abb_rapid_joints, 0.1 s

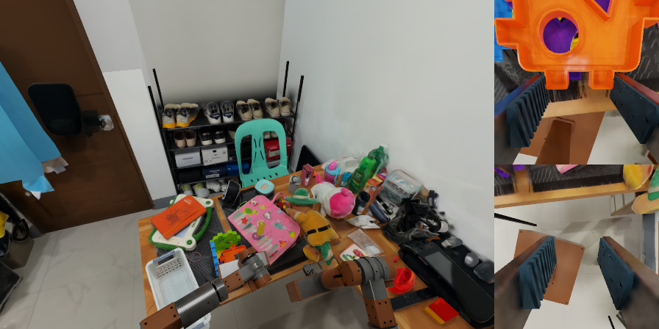R joints 100 -95 -99 -110 -2 104 -7, 340 -189 182, 28 8 -96, 27 -96 0, 35. L joints -102 -114 143 -59 19 81 -75, 436 10 58, 25 7 -97, 29 -96 1, 53. Torso joints 327. Base. Camera 58 -1 920, 75 -2 -66, -1 -100 1
T_ROB_R: MoveAbsJ [99.9,-95.2,-98.8,-109.6,-1.8,103.8,-7.1], vmax, fine, tool0;
T_ROB_R: g_MoveTo 35.4;
T_ROB_L: MoveAbsJ [-101.9,-114.1,143.0,-59.3,18.7,81.3,-75.3], vmax, fine, tool0;
T_ROB_L: g_MoveTo 53.5;
Set_torso [327.0];
Set_base [0.0,0.0,0.0];

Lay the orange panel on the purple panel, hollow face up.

T_ROB_R: g_MoveTo 35.5;
T_ROB_L: MoveAbsJ [-101.9,-113.8,143.0,-59.3,18.6,81.2,-75.3], vmax, fine, tool0;
T_ROB_L: g_MoveTo 42.7;
Set_base [0.0,0.1,0.0];
